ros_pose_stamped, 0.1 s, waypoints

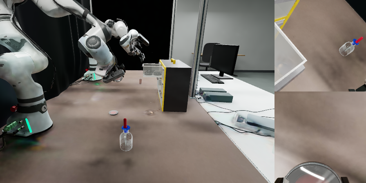R 399 -262 227, 18 74 -65, -90 -14 -41, 61. L 525 -82 329, 17 -83 -54, -66 -50 56, 80. Camera 557 -1227 462, -3 95 -32, 100 4 1
right_pose: {position: {x: 0.3989, y: -0.2622, z: 0.2268}, orientation: {x: -0.739, y: 0.529, z: 0.154, w: 0.387}}
right_gripper: {position: 0.0615}
left_pose: {position: {x: 0.5249, y: -0.0822, z: 0.3288}, orientation: {x: 0.832, y: -0.277, z: 0.239, w: 0.416}}
left_gripper: {position: 0.0803}

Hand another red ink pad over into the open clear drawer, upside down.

right_pose: {position: {x: 0.4078, y: -0.2319, z: 0.2568}, orientation: {x: -0.676, y: 0.487, z: 0.206, w: 0.513}}
right_gripper: {position: 0.0214}
left_pose: {position: {x: 0.4950, y: -0.0833, z: 0.3288}, orientation: {x: 0.784, y: -0.241, z: 0.249, w: 0.515}}
left_gripper: {position: 0.0798}
